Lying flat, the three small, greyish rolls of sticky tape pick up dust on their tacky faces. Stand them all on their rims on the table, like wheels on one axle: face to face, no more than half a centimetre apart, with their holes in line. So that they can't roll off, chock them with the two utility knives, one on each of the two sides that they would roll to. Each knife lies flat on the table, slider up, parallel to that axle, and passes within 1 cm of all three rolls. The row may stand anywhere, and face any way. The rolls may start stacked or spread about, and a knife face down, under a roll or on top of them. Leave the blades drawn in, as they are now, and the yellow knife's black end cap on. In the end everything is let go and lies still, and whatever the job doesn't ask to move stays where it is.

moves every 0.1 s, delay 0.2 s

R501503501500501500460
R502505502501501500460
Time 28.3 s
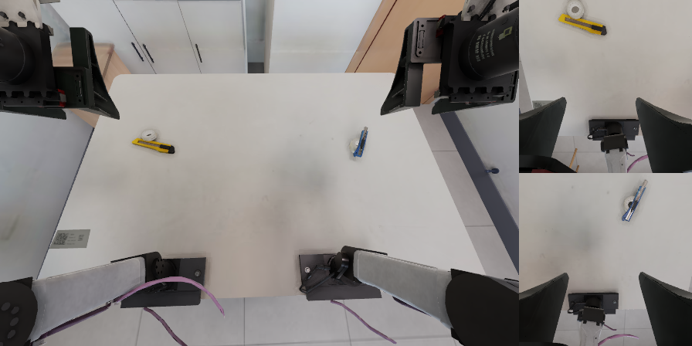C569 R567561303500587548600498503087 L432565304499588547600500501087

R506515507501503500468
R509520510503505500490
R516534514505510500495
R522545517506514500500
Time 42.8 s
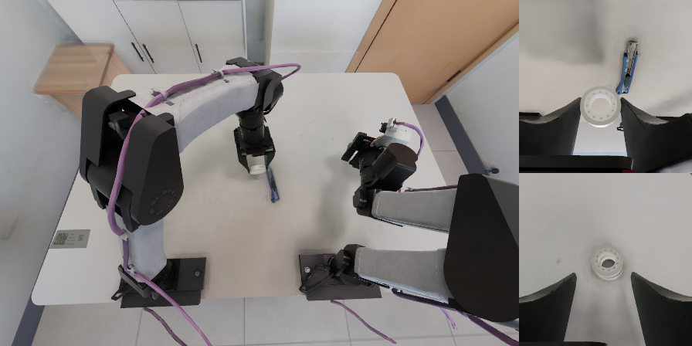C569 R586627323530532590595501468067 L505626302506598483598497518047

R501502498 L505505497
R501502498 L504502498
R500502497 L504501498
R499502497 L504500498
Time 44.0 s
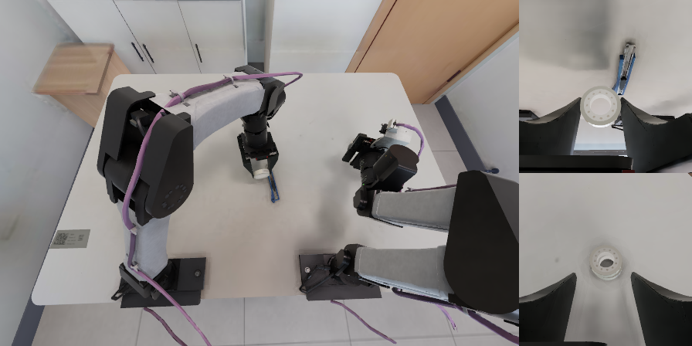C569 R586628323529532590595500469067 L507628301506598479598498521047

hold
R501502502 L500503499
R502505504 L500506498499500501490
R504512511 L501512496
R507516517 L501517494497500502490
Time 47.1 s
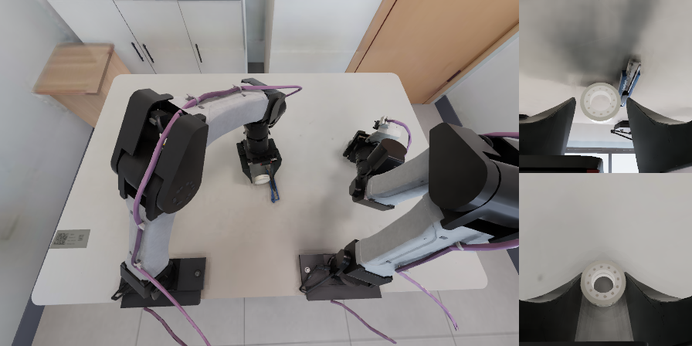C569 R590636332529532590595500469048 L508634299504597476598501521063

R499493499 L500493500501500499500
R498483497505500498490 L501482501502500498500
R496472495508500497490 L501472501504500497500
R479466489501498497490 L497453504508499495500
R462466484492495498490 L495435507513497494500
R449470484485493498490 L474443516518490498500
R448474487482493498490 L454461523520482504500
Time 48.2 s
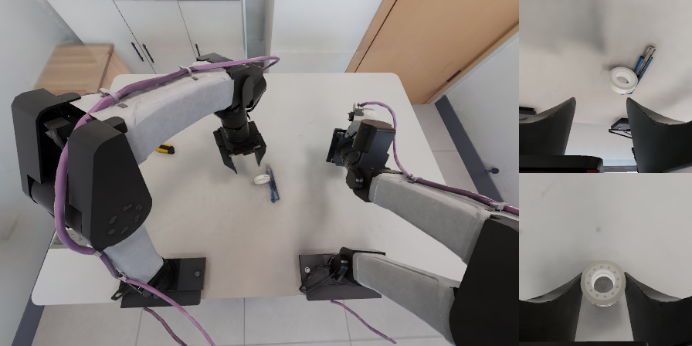C569 R565629321515567573599491488048 L491621305502600495591501541063

R452479498482497502490 L430492526519473517493
R450486497480497503490 L430491526519472517500
R449490495478497503490 L429492525518472517500
R447491495477496503490 L428493524518472517500
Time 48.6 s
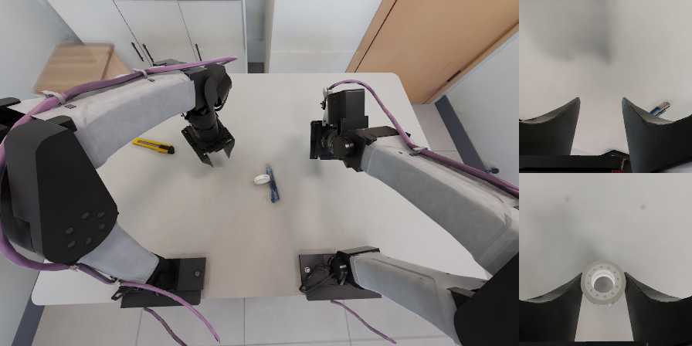C569 R549624316509586550599489500048 L470624313486599508576506565052

R444492495477496505490 L427493523518472518500
R441493494477496506490 L426492522517472518500
R438494491476495506490 L428490521517473518500
R436495490475495506490 L430490520516474517500
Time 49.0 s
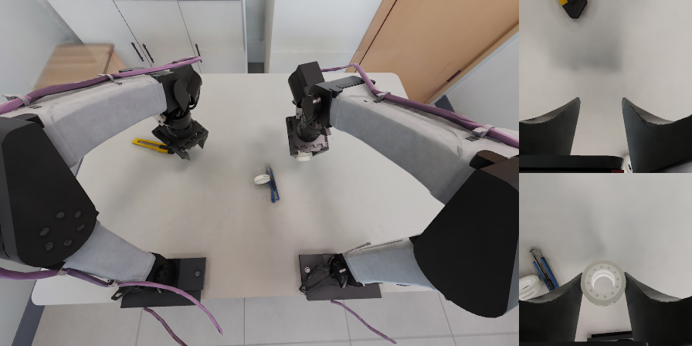C569 R533621312507598520599491511048 L449627321467593516554504584052

R437496489475495506490 L442491515513478515500
R438497488476496507490 L452492511510482513500
R452505488481497505490 L465495506506487510500
R464512488486499504490 L473497503504490507500
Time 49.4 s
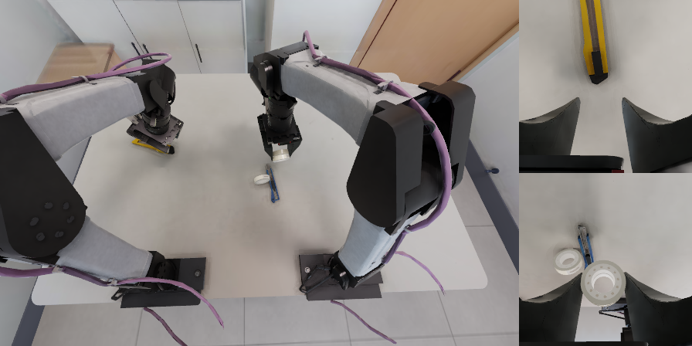C569 R515618309505599489598497520048 L431626327451585520533496594052

R479514489491500502490 L480498502503493506500
R488513491494501501490 L483497502502495505500
R492509493496501500490 L487497500501496504500
R494508494 L489497500501497503500
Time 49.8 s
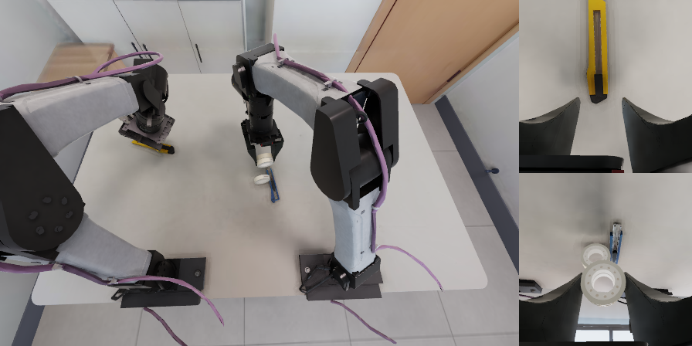C569 R508622307503597477598503522048 L427626329447582520527495596052

R495507495 L490496500501497503500
R495505495 L491496500501497503500
R496504494 L491496500501497503500
R496504494 L491496500501497503500
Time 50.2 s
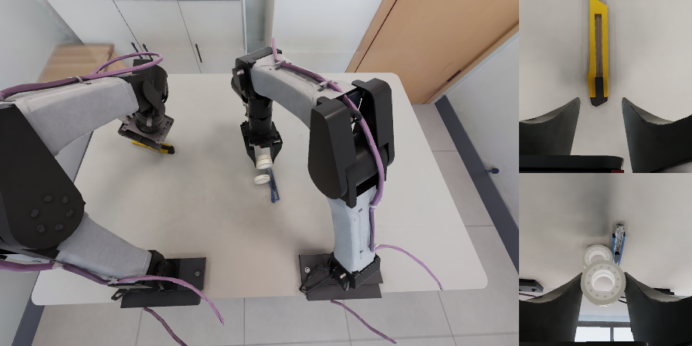C569 R507623307503597476598503522048 L426626329446582519526495596052

R496505494 L493497500
R496505494 L495497500
R497504494 L498498501
R499504496 L499498501
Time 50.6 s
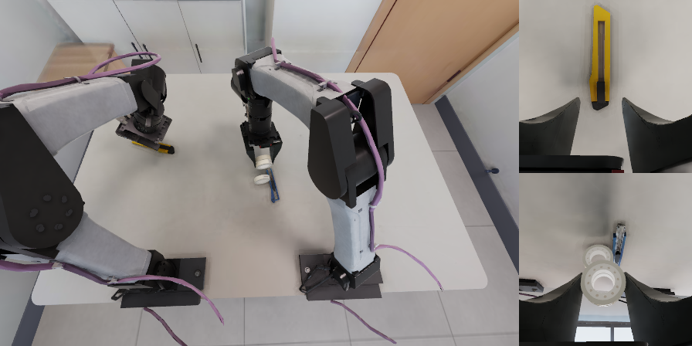C569 R507623306502597476598503522048 L424626329444581518524495597052

R500503497
R501502498
hold
hold
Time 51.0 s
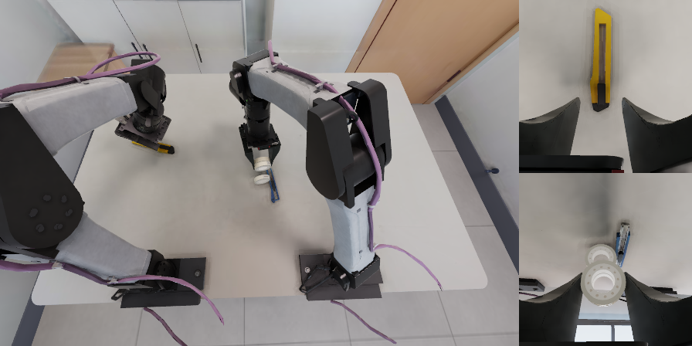C569 R506624305503597474598503521048 L424626329443580518524495597052

hold
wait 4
R499503500 L500502501500501499500
R499506500499500500490 L499505501
R498514498498500499490 L496513502497501499500
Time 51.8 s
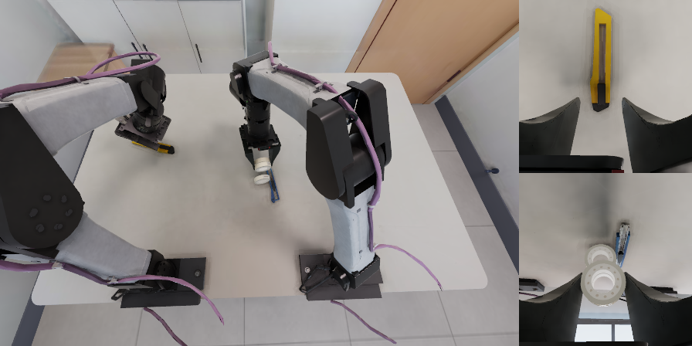C569 R506624305503597474598503521048 L424626329443580518524495597052

R497522496496500498490 L495522502496502499500
R497524494496500497490 L496526501494503499500
R498522494496500497490 L497524500495503499500
R499514495497501498490 L500520499495503499500
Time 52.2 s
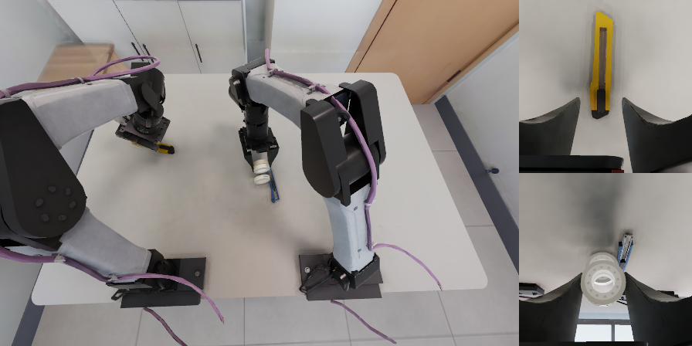C569 R505630305504596472598502521048 L421630330443580516523497597052

R500510497 L501517498496503499500
R501507497 L502514498496503499500
R501506497 L502512498497503499500
R501504497 L502510497497502499500
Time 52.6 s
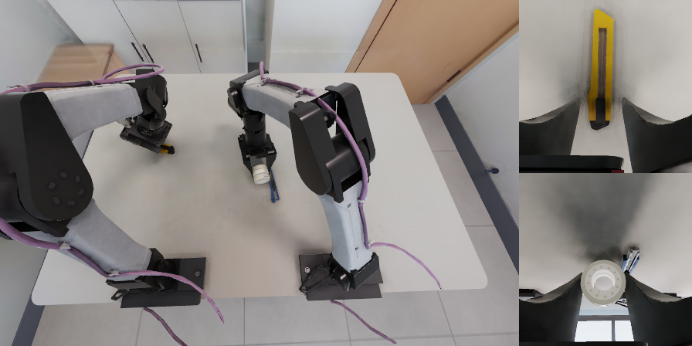C569 R505634303506595470598501521048 L421635330443581514523499597052

R500502499 L502508497498502498500
L502506497498502499500
L502506497498502499500
L502506497498502499500
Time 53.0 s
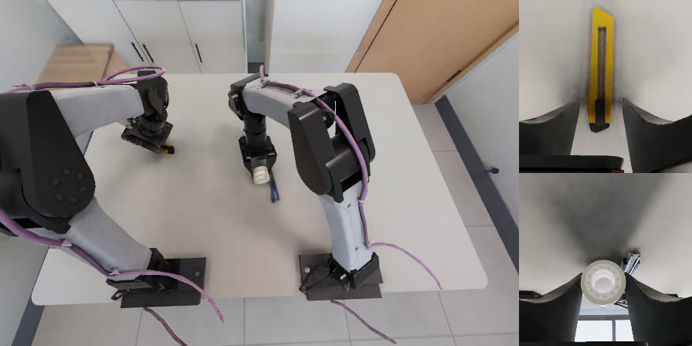C569 R505635303506595469598501521048 L420635330443581514523500597052

L502506497498502499500
L502506497498502499500
L502506496498502499500
L501505496
L501503497
L500501498
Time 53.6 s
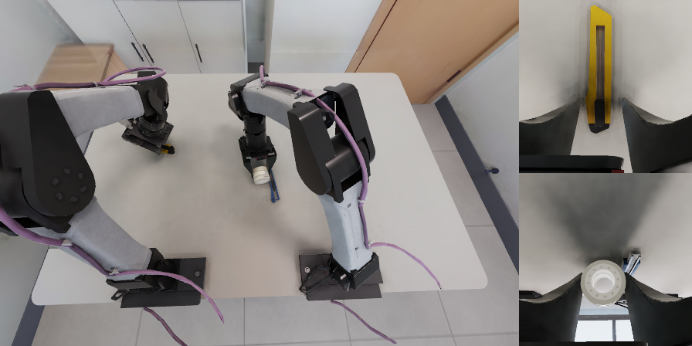C569 R505635303506595469598501521048 L421637330444582514525501597052

L500501499
hold
hold
R500499500500500500517 L500499500500500500460
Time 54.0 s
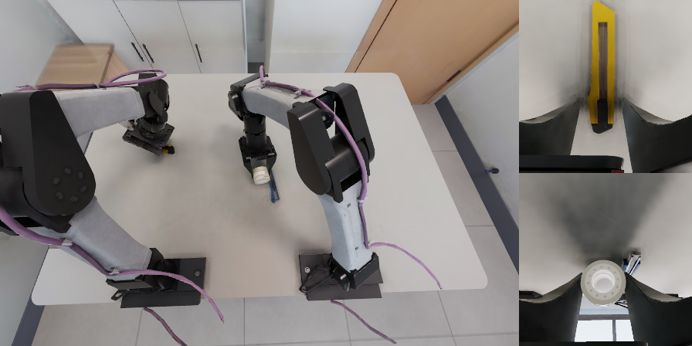C569 R505635303506595469598501521048 L421637329444582513526502597052

R500500500500500500517 L500499500500500500460
R500500501500499500515 L500499500500500500466
L500499500500500500470
L500499500500500500470
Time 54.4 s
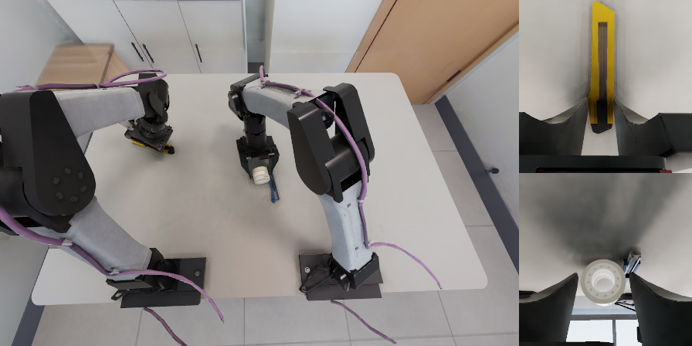C569 R505635303506595469598501521064 L421637329444582513526502597031

R499499502 L500499500500500500470
R499498502
R499495502 L500496501
R499493502 L500493501501500500490
R500482502503500502500 L501481500504500500490
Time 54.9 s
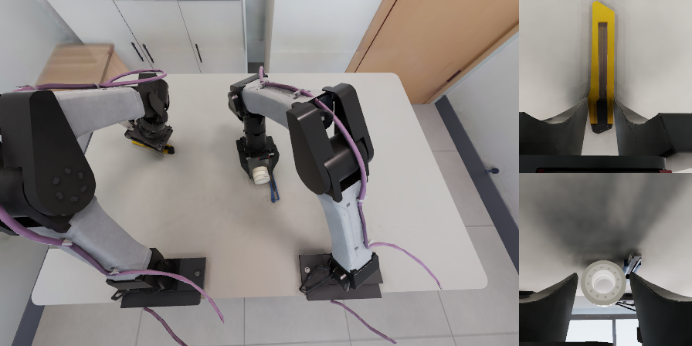C569 R505635303506595469598501521064 L421637329444582513526502597031

R501472500504500502500 L503470500506501500490
R504454501508500504500 L523465490508510500490
R507436504512500507500 L542464481509518500490
R530440506517500508500 L560473472507527500490
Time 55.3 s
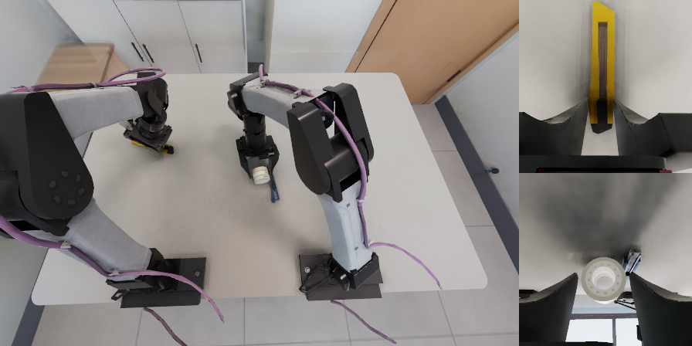C569 R505632302506595469598500521064 L422634327445582515527500596031

R554455507518500506500 L569482470505531499490
R576473504516500502500 L569489466503533499490
R586485504515499499500 L569491466503533499490
R586489502514497498500 L569490467504533499490
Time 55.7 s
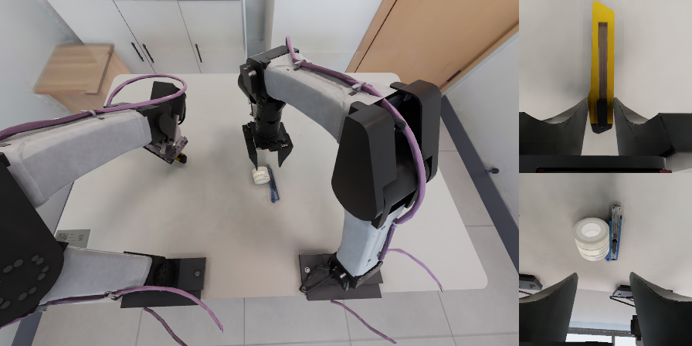C569 R517617304497599485598506518064 L443629315453581535556496583031

R585487501515496498500 L569490467504533499490
R581487500515495499500 L569491466504532498490
R577488498514494498500 L569492465504531498490
R561490497511494498500 L566493466503529498490
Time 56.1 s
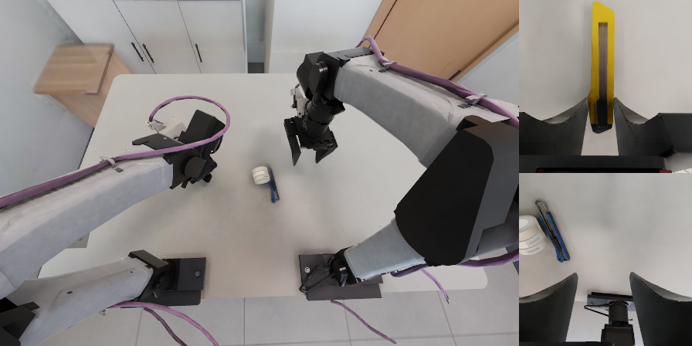C569 R543615305495600501599504516064 L466627302471581551583495556031

R548493495508494498500 L563494467503527498490
R532495495506494498500 L548501477502519499490
R524496495505495498500 L537507486501512501490
R515495495504496499500 L523511496500505502490
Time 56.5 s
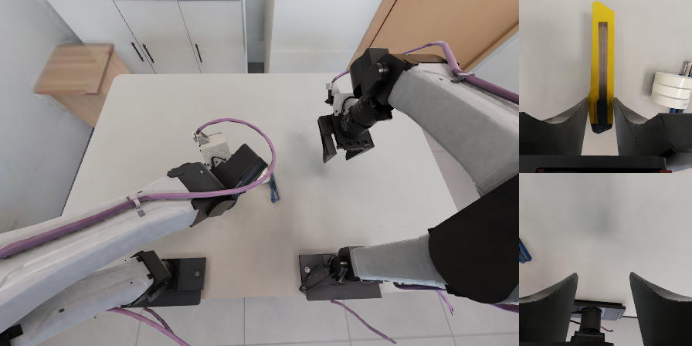C569 R560614306496599510598502518064 L487627290490581558597494525031

R512495494503497500500 L517508501500502501490
R508496494503498500500 L515499507
R505496494 L516495508503499497490
R504496494 L516492508504499497490
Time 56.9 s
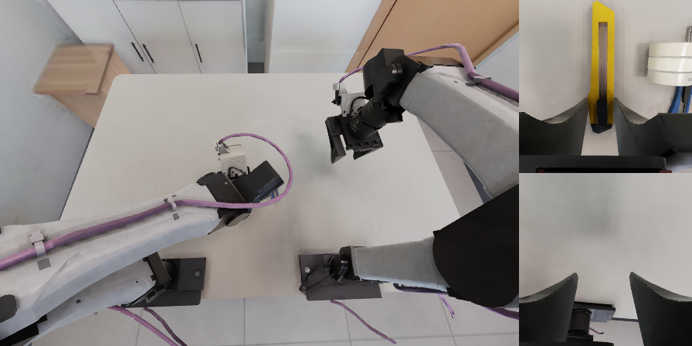C569 R563613306497599512598501521064 L490634287487583555598502520031

R503496494 L515490507504499496490
R503496494 L513489507504499496490
R503496494 L512489507505499496490
R503496496 L512489507505499496490
